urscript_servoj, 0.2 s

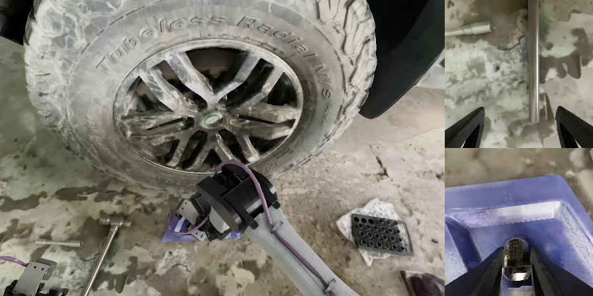R joints 40 174 83 32 -13 -19, 331 92 28, 25 49 -84, 89 -47 -1, 24. L joints 79 142 39 12 27 90, 118 439 135, 43 -10 -90, -20 -98 1, 66. Camera 45 -3 872, 59 -1 -81, -1 -100 1
servoj([0.6910, 3.0386, 1.4453, 0.5624, -0.2209, -0.3318]) # right
rq_move(186) # right
servoj([1.3773, 2.4800, 0.6779, 0.2151, 0.4626, 1.5776]) # left
rq_move(69) # left

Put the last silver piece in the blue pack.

servoj([0.6913, 3.0437, 1.4618, 0.5823, -0.2283, -0.3267]) # right
rq_move(255) # right
rq_move(66) # left
